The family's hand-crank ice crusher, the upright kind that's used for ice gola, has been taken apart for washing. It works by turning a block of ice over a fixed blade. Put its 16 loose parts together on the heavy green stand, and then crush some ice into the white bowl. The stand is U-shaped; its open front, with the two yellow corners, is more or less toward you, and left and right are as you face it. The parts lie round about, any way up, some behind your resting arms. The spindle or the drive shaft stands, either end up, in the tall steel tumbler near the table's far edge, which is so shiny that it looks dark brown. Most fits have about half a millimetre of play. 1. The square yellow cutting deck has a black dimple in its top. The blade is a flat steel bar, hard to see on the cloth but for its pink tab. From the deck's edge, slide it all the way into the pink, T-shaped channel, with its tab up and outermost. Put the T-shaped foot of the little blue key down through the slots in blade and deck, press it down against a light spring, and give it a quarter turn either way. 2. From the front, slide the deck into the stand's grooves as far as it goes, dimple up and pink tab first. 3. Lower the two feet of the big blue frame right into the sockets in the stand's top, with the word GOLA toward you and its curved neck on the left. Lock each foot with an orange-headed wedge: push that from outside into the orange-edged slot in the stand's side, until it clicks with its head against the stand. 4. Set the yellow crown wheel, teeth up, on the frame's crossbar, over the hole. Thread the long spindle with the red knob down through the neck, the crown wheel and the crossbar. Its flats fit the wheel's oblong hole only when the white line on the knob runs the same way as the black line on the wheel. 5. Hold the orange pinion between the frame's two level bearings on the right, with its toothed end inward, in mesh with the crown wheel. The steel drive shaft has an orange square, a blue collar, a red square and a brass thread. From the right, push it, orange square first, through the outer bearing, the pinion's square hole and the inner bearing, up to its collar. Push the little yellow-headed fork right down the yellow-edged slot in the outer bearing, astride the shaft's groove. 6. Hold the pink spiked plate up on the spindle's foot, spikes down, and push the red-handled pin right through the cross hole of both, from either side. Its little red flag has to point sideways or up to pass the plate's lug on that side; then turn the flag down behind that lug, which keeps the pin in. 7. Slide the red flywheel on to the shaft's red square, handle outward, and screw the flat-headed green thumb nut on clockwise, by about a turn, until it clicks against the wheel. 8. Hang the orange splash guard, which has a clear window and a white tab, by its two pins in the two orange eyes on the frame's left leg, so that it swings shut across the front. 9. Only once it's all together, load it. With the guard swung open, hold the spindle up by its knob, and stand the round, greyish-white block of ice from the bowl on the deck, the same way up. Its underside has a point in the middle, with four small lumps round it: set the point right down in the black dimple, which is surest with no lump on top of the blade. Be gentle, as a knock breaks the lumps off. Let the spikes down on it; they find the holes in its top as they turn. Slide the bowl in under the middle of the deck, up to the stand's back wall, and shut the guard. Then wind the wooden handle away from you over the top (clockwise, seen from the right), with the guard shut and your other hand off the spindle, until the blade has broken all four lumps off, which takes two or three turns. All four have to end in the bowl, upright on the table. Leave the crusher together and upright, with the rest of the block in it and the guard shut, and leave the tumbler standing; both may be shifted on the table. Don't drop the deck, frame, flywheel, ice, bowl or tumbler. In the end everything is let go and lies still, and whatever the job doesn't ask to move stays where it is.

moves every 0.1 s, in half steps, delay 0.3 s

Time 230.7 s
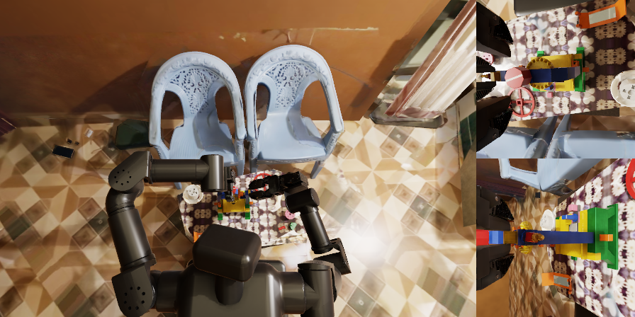C565 R508789343420560499502500400019e580757261 L490775342517598509502491600056e414681316

hold
R500500500500500500516
R500500500500500500516
R500500500500500500513
R500500500500500500506
hold
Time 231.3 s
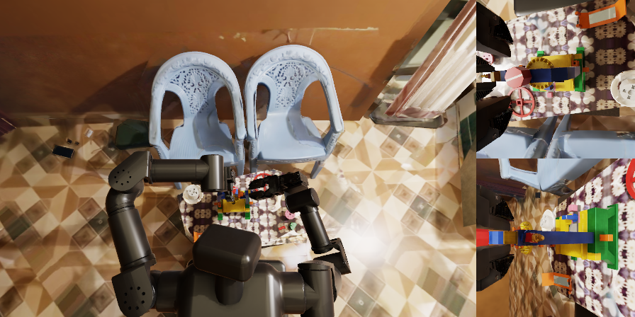C565 R508789343420560499502500400024e580757261 L490775342517598509502491600056e414681316

hold
hold
hold
R517488501
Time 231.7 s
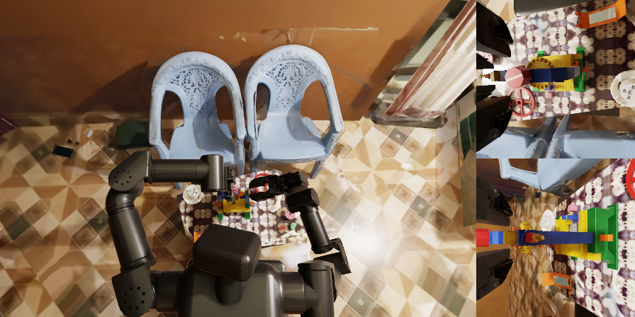C565 R508789343420560499502500400034e580757261 L490775342517598509502491600056e414681316

R534474501
R545476501
R544484499499504497500
R544500494500506496500
R542510492500506496500
R556534484497510492516
